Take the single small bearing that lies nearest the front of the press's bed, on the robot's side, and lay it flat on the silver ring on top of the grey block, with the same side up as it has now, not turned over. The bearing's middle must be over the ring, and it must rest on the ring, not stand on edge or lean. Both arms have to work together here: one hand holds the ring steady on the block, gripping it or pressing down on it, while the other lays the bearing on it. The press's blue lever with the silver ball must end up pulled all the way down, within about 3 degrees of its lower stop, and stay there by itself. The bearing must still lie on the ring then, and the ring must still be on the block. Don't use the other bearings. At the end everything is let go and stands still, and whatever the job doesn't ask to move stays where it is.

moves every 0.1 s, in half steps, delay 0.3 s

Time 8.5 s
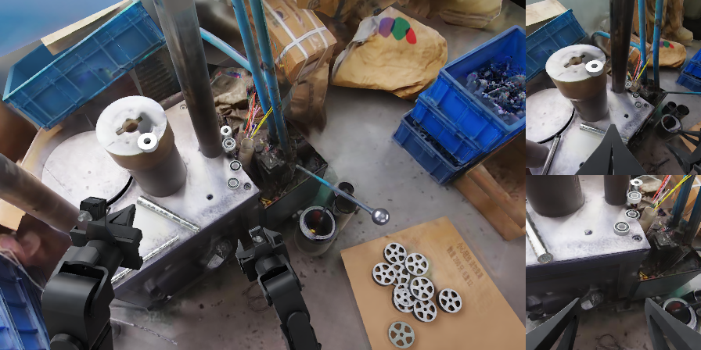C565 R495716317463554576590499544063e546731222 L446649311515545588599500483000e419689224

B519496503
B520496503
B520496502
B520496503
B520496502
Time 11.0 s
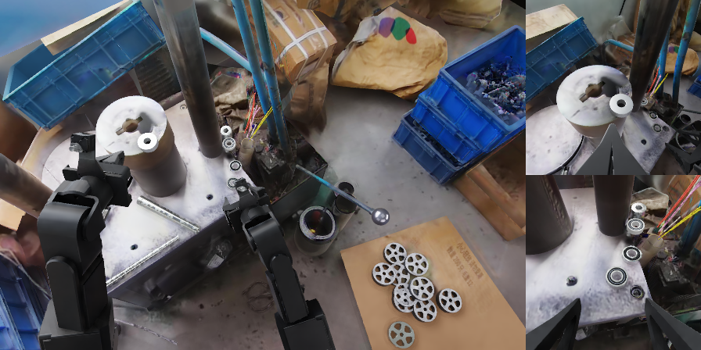C565 R486716344461554575588499547063e539730250 L437649336513545588599500486000e412689248

R486526542 L489526545496518501500
R484532541498498499500 L487534550494520500500e465468498
R483530530 L486534546494518498500e465464498
R487528521 L482534539494516505500
R488522513 L494532527494510500500
R488518511 L496526522494502500500
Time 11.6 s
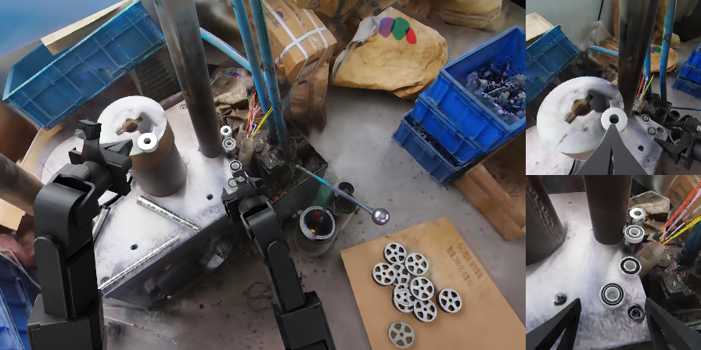C565 R484719352460552575588500547063e538728254 L439651344529543586595500468000e408685248

R489518507 L502520515
R488518507 L506518514
R488518505 L508518515
R488518505 L509520513
R489512501 L510516507
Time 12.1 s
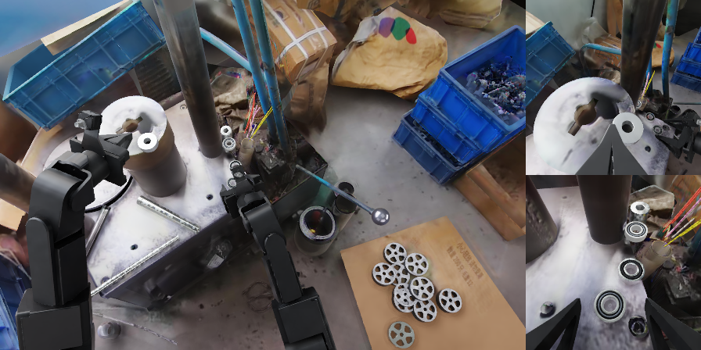C565 R483723355460553575588501547063e538726256 L437655349534544583593500462000e405681249

R490506499 L511510503
R490502497 L511508503
R490502497 L511508503
R492502498 L512508502
R492502498 L512506502
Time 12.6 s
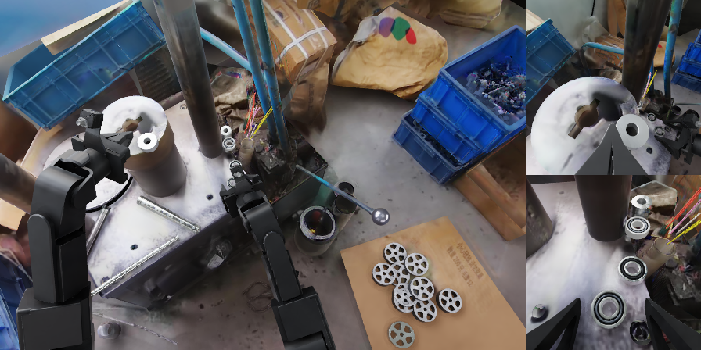C565 R482726356460554574588501547063e537726256 L437656351534545583593500462000e405680249

R492502498 L510506501
R496502499 L504506501
L500504500
hold
hold
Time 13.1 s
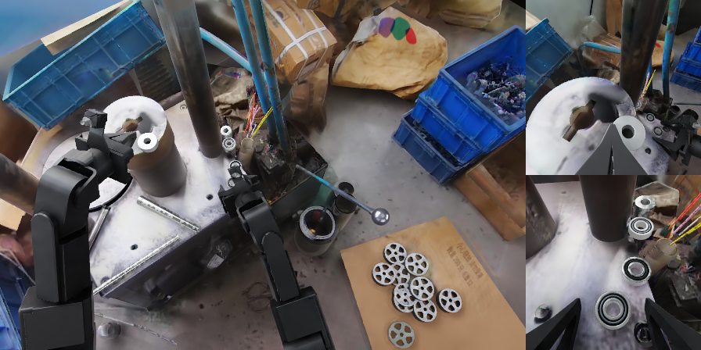C565 R481726356460554574588500547063e537726256 L439657351534545582592500462000e406680249

R500500500500500500460 L499506502
R500500500500500500460 L501508502
R500500500500500500470 L501510502
R500500500500500500487 L502510501
R500500500500500500488 L502512501
R500500500500500500488 L502514501
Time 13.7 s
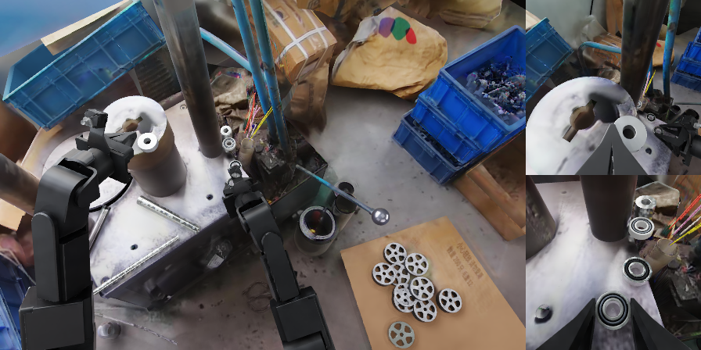C565 R481726356460554574588500547033e537726256 L438657351534545583592500462000e406680249

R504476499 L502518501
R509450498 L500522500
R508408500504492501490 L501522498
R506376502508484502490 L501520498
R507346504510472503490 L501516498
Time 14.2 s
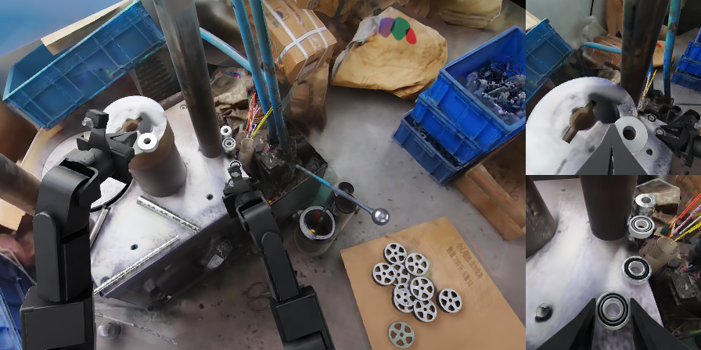C565 R481725356461556573588500547033e537725257 L439658352534544583592500462000e406681249

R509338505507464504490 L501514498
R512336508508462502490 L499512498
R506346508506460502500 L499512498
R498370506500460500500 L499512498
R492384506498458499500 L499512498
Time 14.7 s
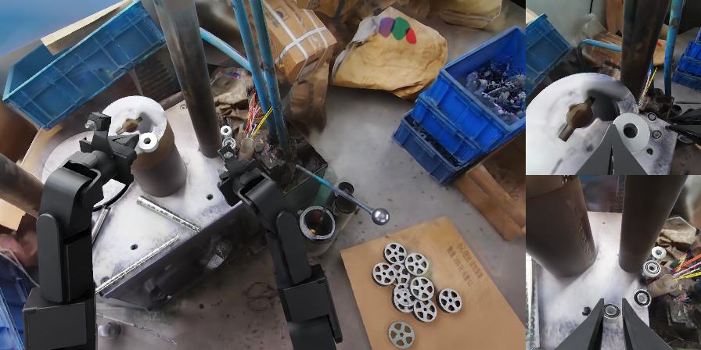C565 R476695353441555560571500570018e539713268 L439660352534545583592500462000e406682249

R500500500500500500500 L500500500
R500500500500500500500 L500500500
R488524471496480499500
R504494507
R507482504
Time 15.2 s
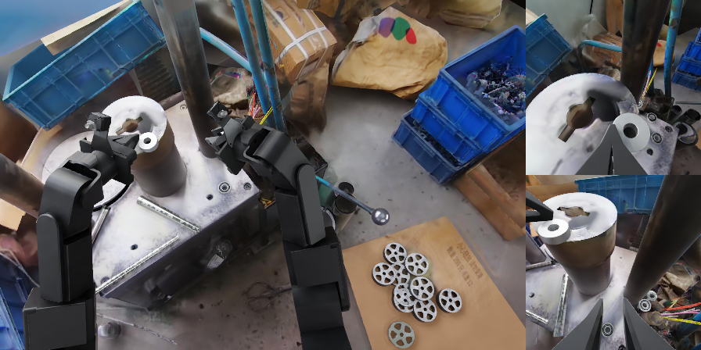C565 R473668353427551545551497586019e539692281 L439660352534545583592500462000e406682248

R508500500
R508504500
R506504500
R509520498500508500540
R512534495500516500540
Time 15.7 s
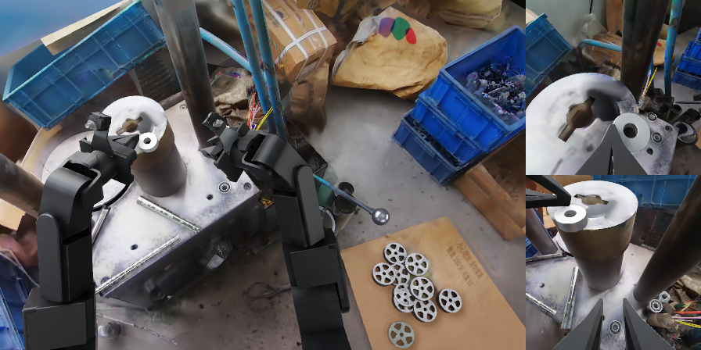C565 R472669351425553540546498589019e539694280 L439660352534545583592500462000e406682249

R515568484500526500530
R515592477499532502511e521588450
R510602467499534504500e518596439
R513606464501536496500
R514596467502534501500
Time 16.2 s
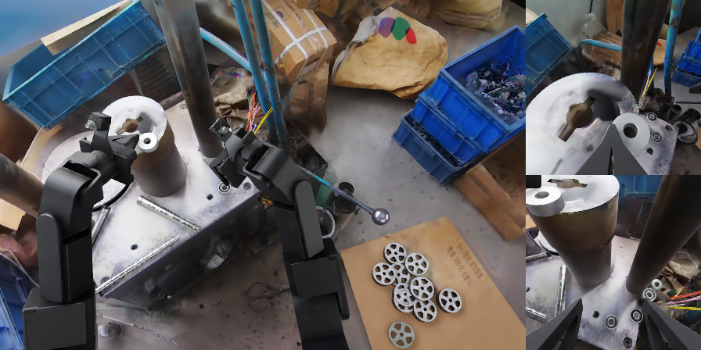C565 R476676352432552551560499580061e540701276 L439660352534545583592500462000e406682249

R503590463501530502500
R499574468499526502500
R498562472499520502500
R497542480499514502500
R496534484499508502500
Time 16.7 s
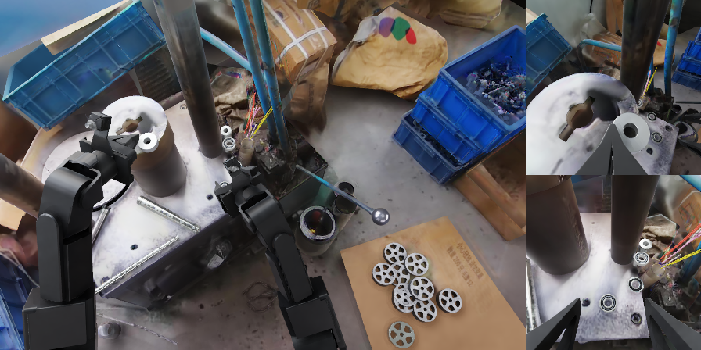C565 R481700347454553571583498555063e541721261 L439660352534545583592500462000e406682249

R495518488
R495510490
R494504492
R493504494
R493504494
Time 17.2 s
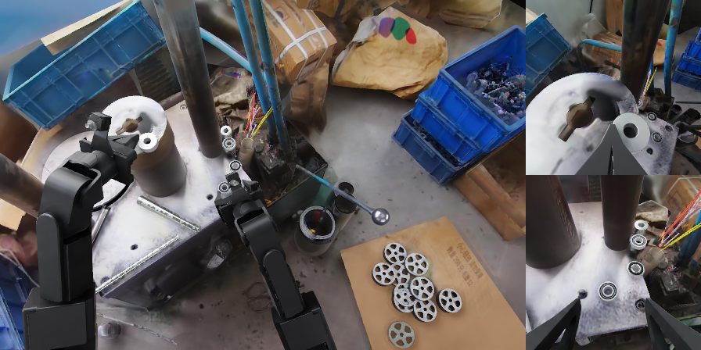C565 R482708345461552576589499546063e539727255 L439660352534545583592500462000e406682249

R494504492
R495504494
R497506497
R501506498
R501504498
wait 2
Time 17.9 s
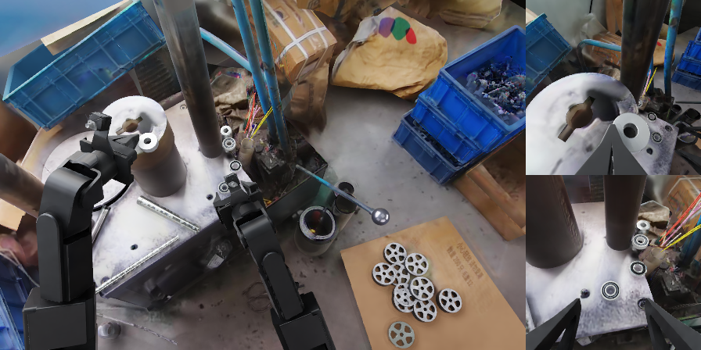C565 R481708344460552576588499547063e538727254 L439660352534545582592500462000e406682249

hold
R494514513
R487530523
R485552531494500498500
R483558537492500498500
R489548530493500496500
